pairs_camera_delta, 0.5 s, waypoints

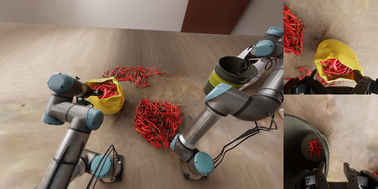R 756 -172 864, 2 57 82, -60 66 -45, 50. L -308 3 710, -2 16 99, -100 4 -2, 88. Camera 985, 0 -62 -79

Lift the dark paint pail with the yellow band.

R: position x=+19 y=-4 z=+14 rotation rx=-1.6 ry=-1.4 rz=-2.9 grip=-1
